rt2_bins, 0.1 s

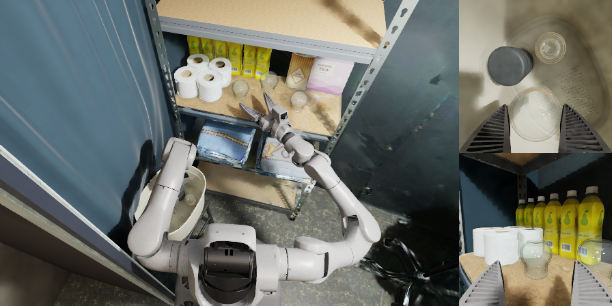R 678 -60 691, 83 56 -3, 56 -83 0, 112. L 439 346 148, 1 19 -98, -75 -65 -14, 87. Camera -182 -8 1538, 56 3 -83, 6 -100 1

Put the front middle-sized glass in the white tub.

0 128 128 128 128 128 128 14 125 130 123 128 128 128 81
